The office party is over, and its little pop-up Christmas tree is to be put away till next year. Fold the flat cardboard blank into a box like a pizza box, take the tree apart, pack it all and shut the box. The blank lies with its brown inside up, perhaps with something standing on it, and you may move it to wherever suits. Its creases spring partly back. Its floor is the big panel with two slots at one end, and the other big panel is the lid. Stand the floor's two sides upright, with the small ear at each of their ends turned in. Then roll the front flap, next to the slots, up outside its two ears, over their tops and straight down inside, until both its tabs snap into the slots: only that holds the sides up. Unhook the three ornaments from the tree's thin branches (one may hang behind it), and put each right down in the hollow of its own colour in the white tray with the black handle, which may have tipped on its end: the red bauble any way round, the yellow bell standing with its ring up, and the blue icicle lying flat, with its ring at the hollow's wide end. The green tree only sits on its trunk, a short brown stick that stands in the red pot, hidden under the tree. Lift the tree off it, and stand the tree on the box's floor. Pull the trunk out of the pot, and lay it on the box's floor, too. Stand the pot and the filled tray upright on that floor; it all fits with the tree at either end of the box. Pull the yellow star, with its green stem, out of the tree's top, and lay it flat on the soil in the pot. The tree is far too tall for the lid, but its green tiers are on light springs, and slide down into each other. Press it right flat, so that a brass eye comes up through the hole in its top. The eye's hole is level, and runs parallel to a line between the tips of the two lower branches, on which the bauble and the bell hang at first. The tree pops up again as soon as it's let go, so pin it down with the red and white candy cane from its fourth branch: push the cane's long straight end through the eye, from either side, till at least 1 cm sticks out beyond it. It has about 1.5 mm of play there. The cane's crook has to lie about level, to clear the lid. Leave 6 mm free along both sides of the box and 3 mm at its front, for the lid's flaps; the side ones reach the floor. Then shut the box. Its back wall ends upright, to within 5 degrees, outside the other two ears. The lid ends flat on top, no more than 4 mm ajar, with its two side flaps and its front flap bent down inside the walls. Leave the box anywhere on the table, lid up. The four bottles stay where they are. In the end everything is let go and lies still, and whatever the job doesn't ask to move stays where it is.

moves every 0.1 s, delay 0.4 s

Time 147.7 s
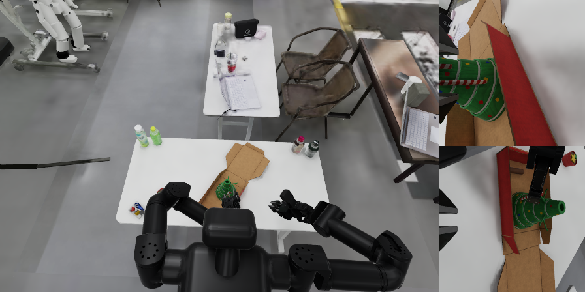C556 R567806362443571542560500580015e638717278 L517819381500567575407528474037e446748344

L500500500500500500491
hold
hold
hold
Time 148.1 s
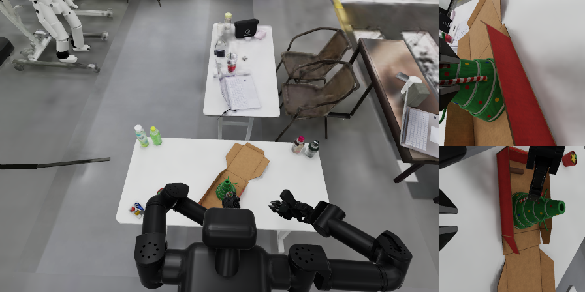C556 R567806362443571542560500580015e638717278 L517819380499567574408528474026e444749343

hold
L499497499
L498493498
L500492494
L501493490
L503492484e497505497
L504489481e497506497
L504489485498494494490
L505488491497489488490
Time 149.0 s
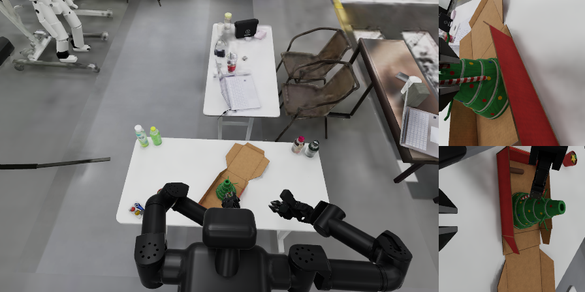C556 R567806362443571542560500580015e638717278 L516817378499567574408528473026e444749343

L507487492496488485490
L506488491496488485490
L502488492497487485490e497519487
L499489491497487485490e494523483
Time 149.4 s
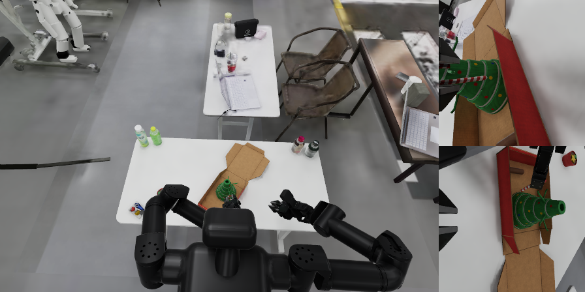C556 R567806362443571542560500580015e638717278 L517812373498568573413534466026e444751342

L491495492495486485490
L488497494496486485490
L485500496496486485490e485522478
L484502497496487485490e483525473
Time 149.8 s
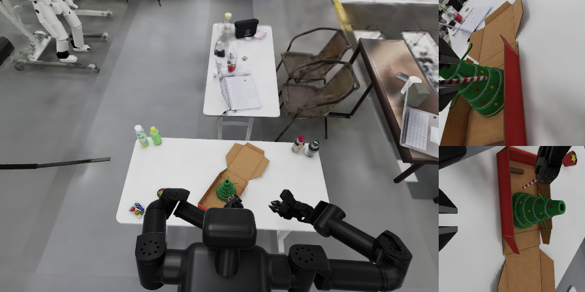C556 R567806362443571542560500580015e638717278 L518806370500572570429549449026e443756338

L483504497496486485490
L484504497496486485490
L485504497496486486490e490520473
L485503499497487486490e489521469
